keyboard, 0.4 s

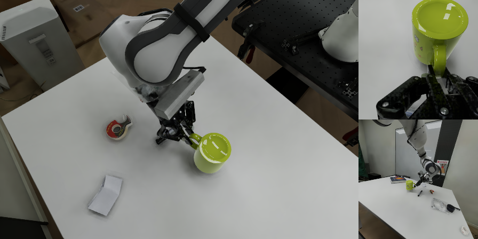R 29 607 252, 50 77 -40, -60 -2 -80, 18. Camera 691, 0 89 45, 100 0 0

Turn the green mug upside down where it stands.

> f5 w1 k1 l1 x18
